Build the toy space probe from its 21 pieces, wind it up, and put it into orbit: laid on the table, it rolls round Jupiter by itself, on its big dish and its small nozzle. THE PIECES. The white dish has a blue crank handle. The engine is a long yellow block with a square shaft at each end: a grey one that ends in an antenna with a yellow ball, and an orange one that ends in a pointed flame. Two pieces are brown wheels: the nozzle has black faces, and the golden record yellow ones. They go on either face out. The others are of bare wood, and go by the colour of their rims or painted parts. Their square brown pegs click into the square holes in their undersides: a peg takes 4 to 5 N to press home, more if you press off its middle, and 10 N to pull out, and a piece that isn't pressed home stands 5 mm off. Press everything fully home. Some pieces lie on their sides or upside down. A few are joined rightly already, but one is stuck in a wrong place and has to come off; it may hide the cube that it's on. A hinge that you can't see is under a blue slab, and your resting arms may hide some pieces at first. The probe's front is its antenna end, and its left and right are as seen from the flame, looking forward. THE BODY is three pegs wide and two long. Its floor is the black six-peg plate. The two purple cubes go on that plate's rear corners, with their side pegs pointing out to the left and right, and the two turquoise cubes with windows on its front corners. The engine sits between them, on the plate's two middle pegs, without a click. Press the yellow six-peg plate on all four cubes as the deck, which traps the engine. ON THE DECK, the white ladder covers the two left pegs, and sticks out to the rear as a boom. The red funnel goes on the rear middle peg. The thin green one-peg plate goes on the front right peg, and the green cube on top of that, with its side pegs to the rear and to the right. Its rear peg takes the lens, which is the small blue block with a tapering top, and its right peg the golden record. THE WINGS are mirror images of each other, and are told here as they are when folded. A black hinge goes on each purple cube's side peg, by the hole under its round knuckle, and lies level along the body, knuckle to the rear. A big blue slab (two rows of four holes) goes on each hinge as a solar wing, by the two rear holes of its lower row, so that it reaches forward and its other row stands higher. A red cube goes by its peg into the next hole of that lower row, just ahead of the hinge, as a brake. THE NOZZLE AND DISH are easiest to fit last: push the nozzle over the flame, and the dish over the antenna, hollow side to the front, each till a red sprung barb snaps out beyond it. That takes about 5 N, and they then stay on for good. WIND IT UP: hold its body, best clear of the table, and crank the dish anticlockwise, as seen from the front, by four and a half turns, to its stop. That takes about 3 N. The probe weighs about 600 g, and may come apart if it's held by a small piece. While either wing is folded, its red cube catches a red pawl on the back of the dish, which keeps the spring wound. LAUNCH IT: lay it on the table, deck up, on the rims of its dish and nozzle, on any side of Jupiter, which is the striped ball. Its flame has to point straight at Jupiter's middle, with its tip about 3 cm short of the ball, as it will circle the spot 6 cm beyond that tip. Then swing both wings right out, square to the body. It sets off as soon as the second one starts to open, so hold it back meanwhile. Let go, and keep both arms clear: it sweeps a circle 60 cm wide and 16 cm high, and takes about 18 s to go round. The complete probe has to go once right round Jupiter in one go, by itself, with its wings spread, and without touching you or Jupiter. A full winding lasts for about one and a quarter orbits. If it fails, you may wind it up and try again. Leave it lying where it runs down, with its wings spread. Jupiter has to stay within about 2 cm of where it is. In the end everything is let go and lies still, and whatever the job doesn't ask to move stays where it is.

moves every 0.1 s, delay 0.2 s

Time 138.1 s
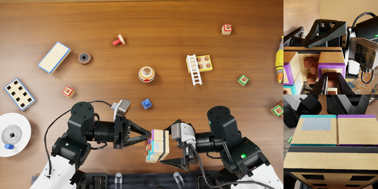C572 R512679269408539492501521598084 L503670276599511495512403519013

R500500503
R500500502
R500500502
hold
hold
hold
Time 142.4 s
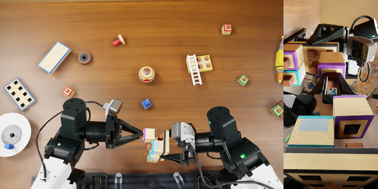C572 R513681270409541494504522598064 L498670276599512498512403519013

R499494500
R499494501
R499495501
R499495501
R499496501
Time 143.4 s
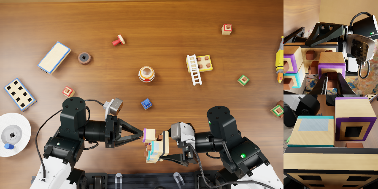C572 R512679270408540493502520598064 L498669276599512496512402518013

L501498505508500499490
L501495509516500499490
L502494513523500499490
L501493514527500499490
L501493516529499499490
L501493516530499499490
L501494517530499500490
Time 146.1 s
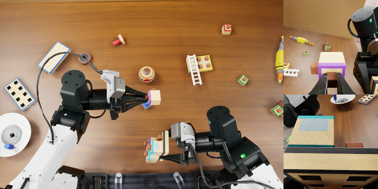C572 R512679270408540494502520598064 L501658300600505508509489401013

L496500517518494501490
L496500517518494501490
L496500515513495501490
L496500512508495501490
L496500509504495501490
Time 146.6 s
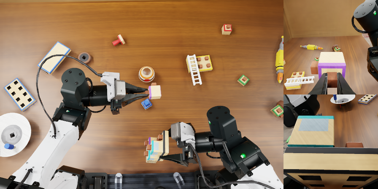C572 R512679270408540494502520598064 L501658303599504510509510401013

L496501508503495501490
L496501508501495501490
L496500508501495500490
L497500506500496500490
L498500504
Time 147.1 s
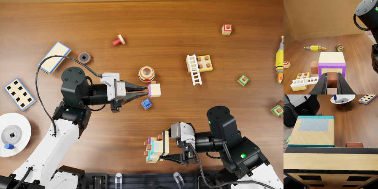C572 R512679270408540494502520598064 L501658305599504512511514402013

L499501502
hold
hold
R509499502 L500500504508500501490
R519499503 L500500508516500501490
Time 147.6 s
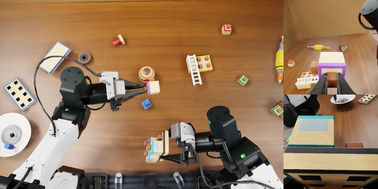C572 R512679270408540494502520598064 L500657306599504514514515402013

R521489515506497502490 L500500512522499502490
R518480525513493504490 L500500513524499502490
R510479525515491506490 L500499510520499502490
R507482528518490506490 L500500509519499502490
R507484531516490505490 L500500509519499502490
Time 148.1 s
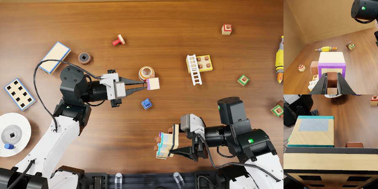C572 R520678277411545494507526596064 L500658309599503516514535407013

R507483536516491505490 L501500510520499502490
R508490539516491504490 L501501511520499502490
R509495539515491502490 L500501511521499502490
R510499537513491501490 L500502510519499502490
R508504538512490500490 L500503509520499502490
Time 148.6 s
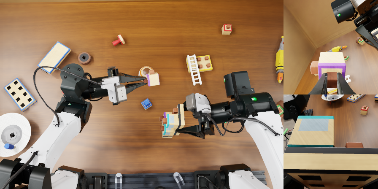C572 R524673292411545491498514599064 L500658313598500518515556419013

R506508540511489499490 L500503510520498502490
R504510537509490499490 L500503510519498503490
R500515535508490498490 L500504510518498503490
R496518534506489496490 L500504510520498503490
R493520532504489495490 L500504509520498502490
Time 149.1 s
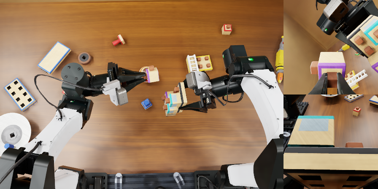C572 R525675308414549486486504599064 L500659316598498520514574435013

R490523531501490496490 L500505510522498503490
R489523529499492498490 L499507510522498503490
R492518519498495500490 L500506509517498503490
R495512506498497501490 L500506509519498503490
R497505498 L500506510522497503490
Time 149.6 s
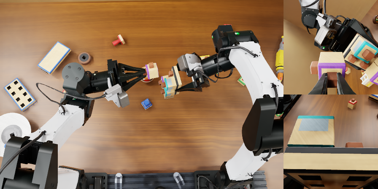C572 R523682323418554479476501597064 L499660319598496521513589456013

R496503497 L500508511525496504490
R496503497 L500510511526496504490
R496504497 L500509511527496504490
R497503498 L500512511526496505490
R498503498 L503514508522496504490
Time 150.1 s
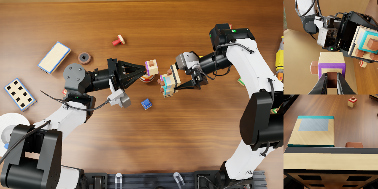C572 R522683323419554478475501597064 L499662322597492523511599487013

R499501499 L506514506519496504490
L508514504513497503490
L509514501507498502490
L510513498
L511514496498500501490
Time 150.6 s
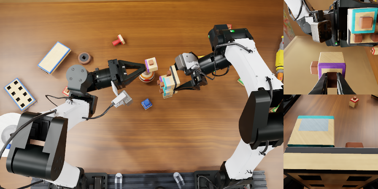C572 R522684323419553477474502597064 L500665325596491526507599510013

L510514495496500501490
L510516494495500501490
L508516494495501501490
L507516494495501502490
L505515494496501502490
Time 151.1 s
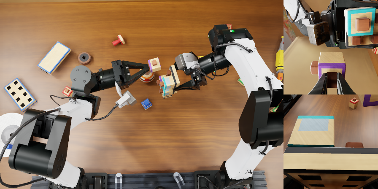C572 R522683323418553477474502597064 L502666326596491526507599511013

L505513494497501501490
L505512493497501501490
L505512493496501501490
L503511494496501501490
L502508497
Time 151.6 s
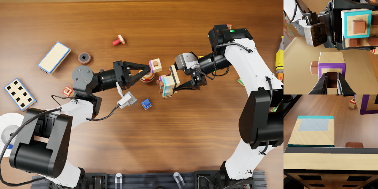C572 R522683323418553477474502597064 L503668325596492526506599510013

L501505499
L501503499
hold
hold
hold
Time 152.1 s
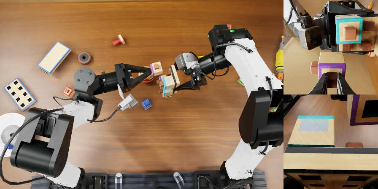C572 R522683323418553477474502597064 L504670324596493526505600507013

hold
L502502500
L504503500
L506504500499500500490
L507503500
L506504499498499500490
L505506498
L502504499
L502505499498499501490
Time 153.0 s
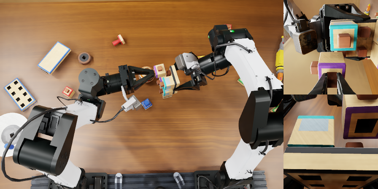C572 R522683323418553477474502597064 L507672323597494525505600504013

L501504498
L501502498
L501501498500500500490
L501501498499500500490
L501502498
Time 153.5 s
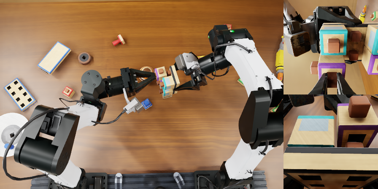C572 R522683323418553477474502597064 L507675322596496526504600501013

L501501498
hold
hold
hold
hold
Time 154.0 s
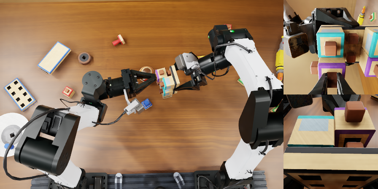C572 R522683323418553477474502597064 L508676322596497526503600500013

L500498499502501500490
L500496498503501500490
L500497498
L500498498501501500490
L500498498
L500499498
L500499498
L500499498
L500498498
L500498499
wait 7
L499498499
L499497499502500500490
L500498499
L500498499501500500490
hold
hold
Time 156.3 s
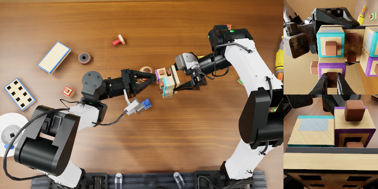C572 R522683323418553477474502597064 L508675322596496526503600502013

hold
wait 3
L500502499
L500503498
L500503499
L500503499
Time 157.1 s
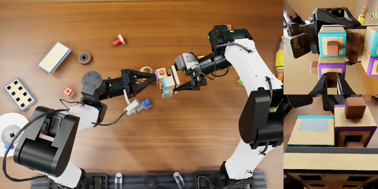C572 R522684323418553477474502597064 L507675321596496527503600502013

L500503499
L500503499
L500502499
L500503499
L500502499
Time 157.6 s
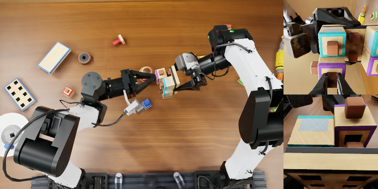C572 R522684323418553477474502597064 L507675321596496527504600502013

L500503499
L500502499
L500502499
L501502499
L501502499
L500502499
L500503499498501500490
L500503498
L500503498
L500503499
L501502499
L501502498
L501502499
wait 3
R499498500
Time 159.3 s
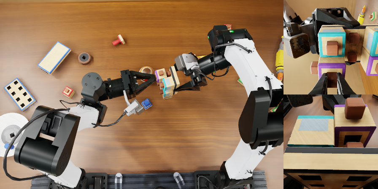C572 R522684323419553476474503596064 L507676321596496527504600501013

R499498500
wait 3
R497499499500499500490
R495499498
R493499497500498501490
R492499495500497500490
R492499496 L500500500
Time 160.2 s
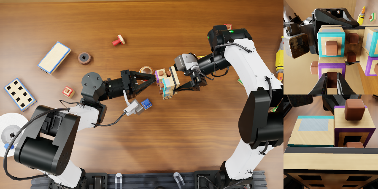C572 R521684322419553476473503596064 L507676321596496526504600501013

R494500497 L500501501499499501490
R495500497 L500502501
R494499496 L500503501498499501490
R494499496 L500500501
R494499496 L500498501501499500490
